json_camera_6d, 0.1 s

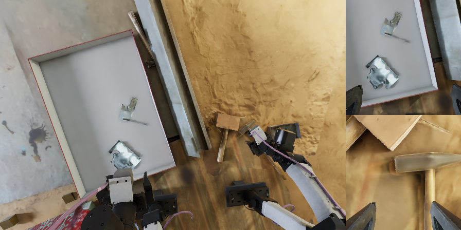R 408 126 847, -16 -18 97, 83 -56 3, 55. L -129 190 493, -9 -49 87, 99 -11 4, 90. Camera 904, 8 5 -100
{"right": {"position": [0.408, 0.126, 0.847], "rotation": [-0.540, -0.807, -0.237, 0.827, -0.562, 0.029], "gripper": 0.055}, "left": {"position": [-0.129, 0.190, 0.493], "rotation": [-0.079, -0.866, -0.494, 0.993, -0.113, 0.039], "gripper": 0.090}}

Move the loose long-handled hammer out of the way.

{"right": {"position": [0.432, 0.119, 0.859], "rotation": [-0.578, -0.776, -0.253, 0.797, -0.603, 0.027], "gripper": 0.056}, "left": {"position": [-0.129, 0.190, 0.493], "rotation": [-0.079, -0.866, -0.494, 0.993, -0.113, 0.039], "gripper": 0.090}}
